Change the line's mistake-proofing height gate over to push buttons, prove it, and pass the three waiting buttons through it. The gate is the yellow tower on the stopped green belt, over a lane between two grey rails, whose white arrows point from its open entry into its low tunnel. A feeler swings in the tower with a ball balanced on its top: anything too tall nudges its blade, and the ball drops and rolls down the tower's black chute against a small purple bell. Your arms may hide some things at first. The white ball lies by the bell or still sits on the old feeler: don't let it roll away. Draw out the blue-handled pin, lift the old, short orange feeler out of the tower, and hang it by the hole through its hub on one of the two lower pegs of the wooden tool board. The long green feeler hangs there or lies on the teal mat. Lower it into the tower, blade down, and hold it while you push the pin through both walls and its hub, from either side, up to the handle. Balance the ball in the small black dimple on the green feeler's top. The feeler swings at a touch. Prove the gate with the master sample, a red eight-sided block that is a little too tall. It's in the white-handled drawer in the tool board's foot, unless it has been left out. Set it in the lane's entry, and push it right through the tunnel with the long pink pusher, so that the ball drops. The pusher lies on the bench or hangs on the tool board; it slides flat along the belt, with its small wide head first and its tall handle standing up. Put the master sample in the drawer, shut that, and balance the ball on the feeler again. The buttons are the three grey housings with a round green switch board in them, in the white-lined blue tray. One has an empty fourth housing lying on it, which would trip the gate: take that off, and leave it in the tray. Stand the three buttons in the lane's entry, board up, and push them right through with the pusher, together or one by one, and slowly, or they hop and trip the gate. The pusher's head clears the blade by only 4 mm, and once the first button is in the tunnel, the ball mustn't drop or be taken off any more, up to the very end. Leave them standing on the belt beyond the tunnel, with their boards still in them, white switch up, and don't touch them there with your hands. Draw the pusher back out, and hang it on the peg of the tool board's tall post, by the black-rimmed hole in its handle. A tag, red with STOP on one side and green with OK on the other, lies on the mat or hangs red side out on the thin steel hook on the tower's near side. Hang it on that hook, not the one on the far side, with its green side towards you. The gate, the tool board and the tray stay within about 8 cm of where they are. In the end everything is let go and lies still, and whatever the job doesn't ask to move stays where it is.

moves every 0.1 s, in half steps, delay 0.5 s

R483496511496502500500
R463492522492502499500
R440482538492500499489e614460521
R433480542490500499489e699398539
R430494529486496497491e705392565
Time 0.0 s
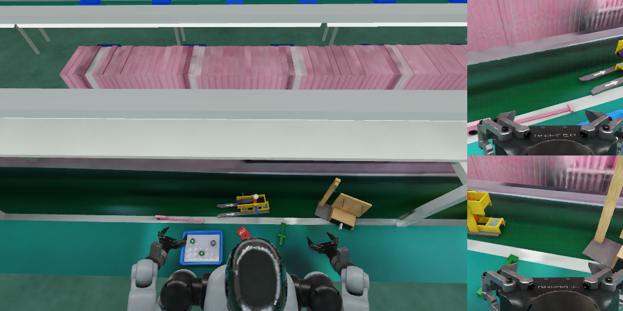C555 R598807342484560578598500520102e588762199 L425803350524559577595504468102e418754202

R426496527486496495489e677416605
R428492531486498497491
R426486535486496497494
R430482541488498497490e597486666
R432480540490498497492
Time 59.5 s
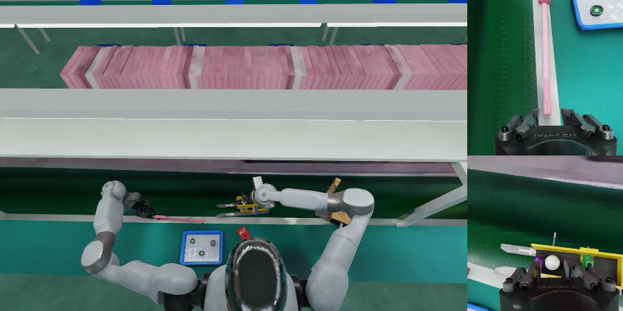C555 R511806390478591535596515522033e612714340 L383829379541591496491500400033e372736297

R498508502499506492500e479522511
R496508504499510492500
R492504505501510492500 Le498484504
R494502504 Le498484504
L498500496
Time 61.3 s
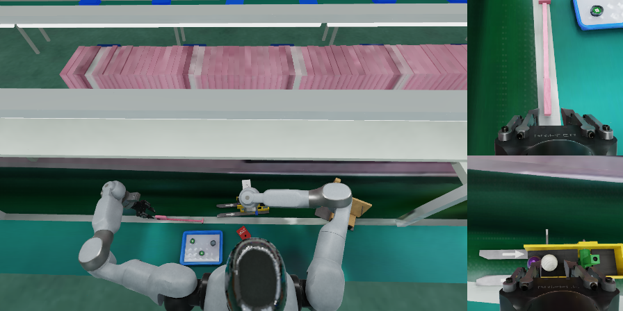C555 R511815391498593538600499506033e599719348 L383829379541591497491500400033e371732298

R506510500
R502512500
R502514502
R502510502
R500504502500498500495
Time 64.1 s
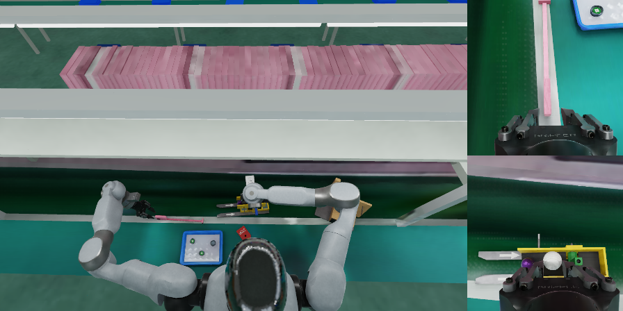C555 R516803392498593537600499506027e604713345 L383829379541591497491500400033e371732298

R516500503
R514500501
R512500501
R514500501
R512500501
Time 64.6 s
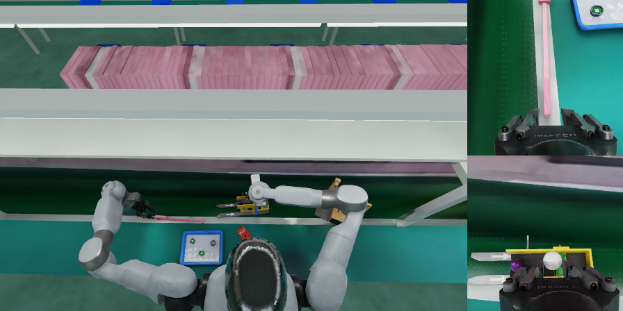C555 R522803392498593537600500506027e610713342 L383829379541591497491500400033e371732298

R508498501
hold
hold
hold
hold
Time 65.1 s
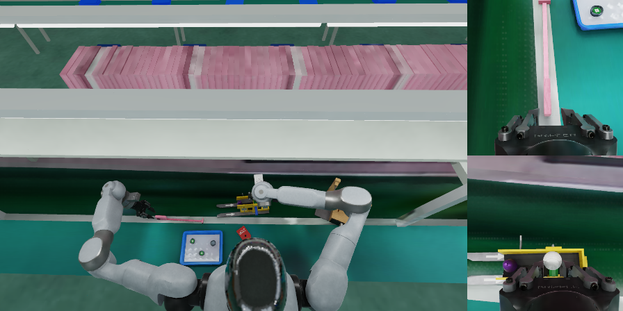C555 R525803392498593537600500506027e612713340 L383829379541591497491500400033e371732298

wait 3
R500504500
R500508498
R502512496
R502514496
R502510498498500500514
R500506498
R500502500500500500496
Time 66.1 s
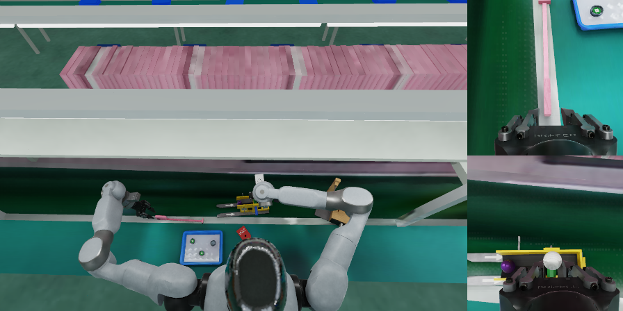C555 R525803392498593538600500506027e613713340 L383829379541591497491500400033e371732298

R500502498500500500491
R500502498500500500492
hold
hold
hold
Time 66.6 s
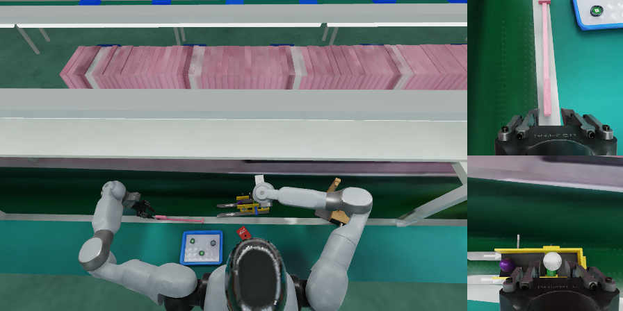C555 R525804392498593538600500507033e613714340 L383829379541591497491500400033e371732298

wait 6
R500500500500500500504
hold
hold
hold
hold
hold
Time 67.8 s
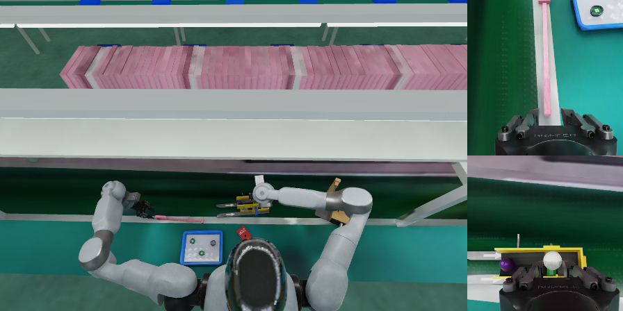C555 R525805392498593538600500507029e613714340 L383829379541591497491500400033e371732298

R500500500500500500507
R500500500500500500507
R500500500500500500505
hold
hold
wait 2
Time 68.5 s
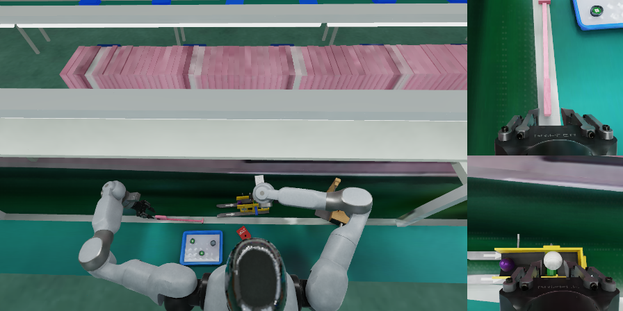C555 R525805392498593538600500507037e613714340 L383829379541591497491500400033e371732298

R502482494
R501462490
R499448490
R495444490
R498466494
R496484500
R500496500
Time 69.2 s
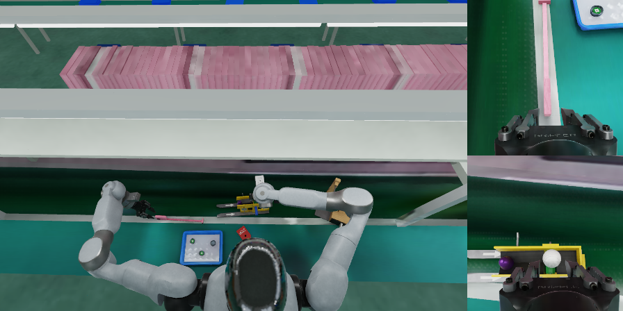C555 R526802390498593537600499506037e613713339 L383829379541591497491500400033e371732298

R498496500
R498496500
R498496500
R498496500
R498496500
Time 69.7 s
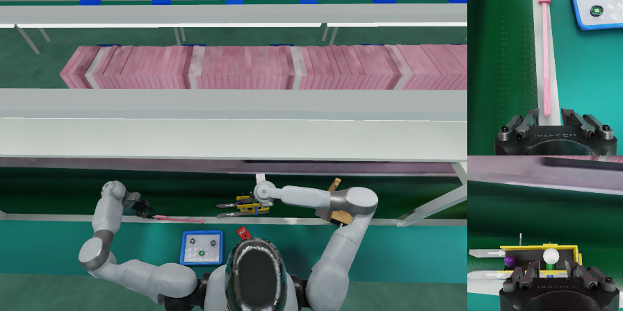C555 R526796389498593537600500507037e614709338 L383829379541591497491500400033e371732298

R498496502
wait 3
R500484496
R502468494
R511470491502502500500
R523482488504504500500
R541502483504506500500
R553514483504506500500
R565526476504508498500
R568530474504508498500e547502455
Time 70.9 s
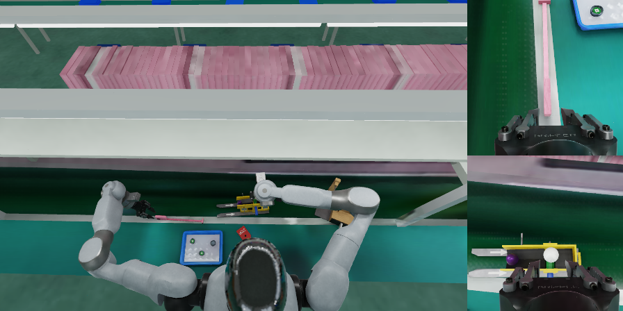C555 R527791388498592538600500506037e617708336 L383829379541591497491500400033e371732298

R566530472504508498500e545500453
R567526476506508498500
R566528474506508500500
R568530472504508500500
R570532469504510498500
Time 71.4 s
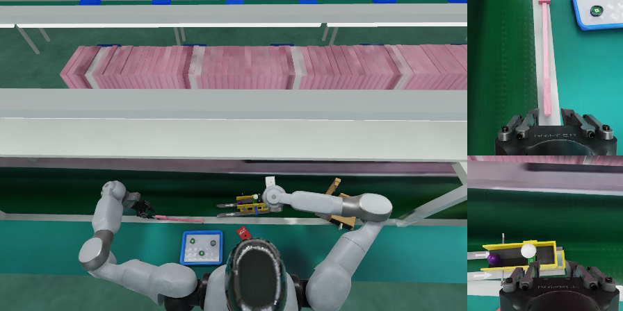C555 R539794384501591542600499500037e625709328 L383829379541591497491500400033e371732298

R568530472504510498500
R566530470504508500500
R568530472504508500500
R568532470504510500500
R568530472504510500500
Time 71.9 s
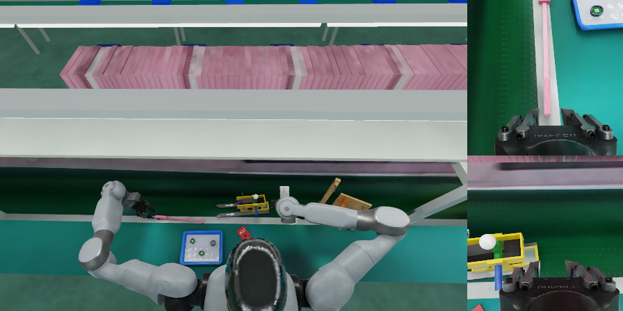C555 R558800379506588548600498491037e637711313 L383829379541591497491500400033e371732298

R568530470504508498500
R568530470504508498500
R566532468502510500500
R568530470504510500496
R570530471504510500500
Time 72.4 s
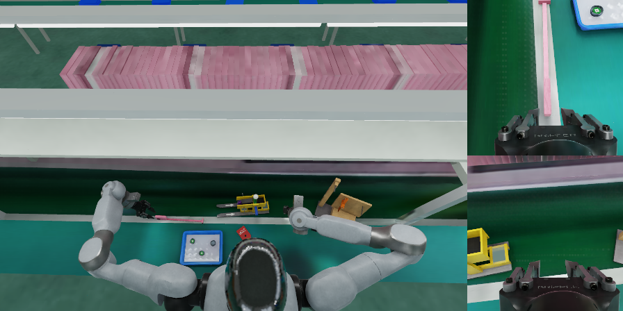C555 R573805375510585552599498484037e644714298 L383829379541591497491500400033e371732298

R568532470504510500500
R570530471504510498500
R572530469504510498500
R572530471504510500500
R572532471504510500500
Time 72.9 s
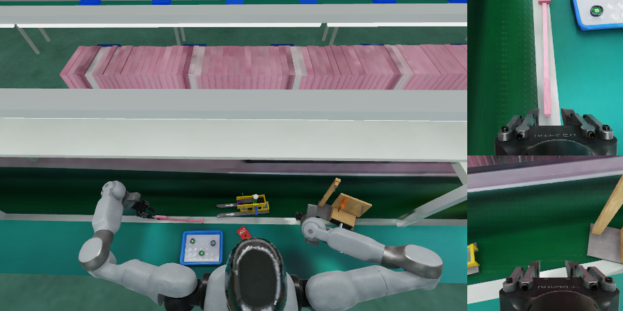C555 R592811369515581556597498476035e649716278 L383829379541591497491500400033e371732298

R572530473504510498500
R572530471504510498500
R572530471504510498500
R572532469504510498500
R572530471504510498500e496482474
